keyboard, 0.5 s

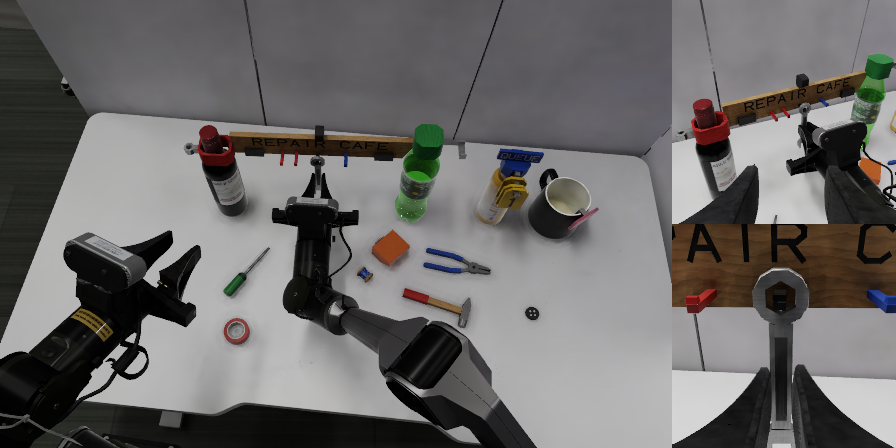R -31 797 494, 4 4 100, 100 0 -4, 10. L -193 595 272, 44 34 83, 88 -1 -47, 36. Camera 938, 0 89 46, 100 0 0

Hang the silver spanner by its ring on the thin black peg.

R> x10
